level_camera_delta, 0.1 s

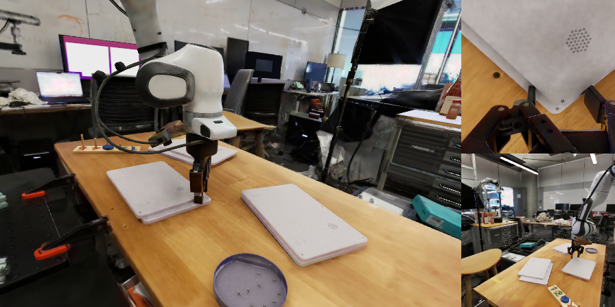R -50 314 542, 2 100 1, 9 -1 100, 52. Camera 333, 3 34 94, 100 -8 0

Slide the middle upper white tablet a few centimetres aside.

R466502503499502503501
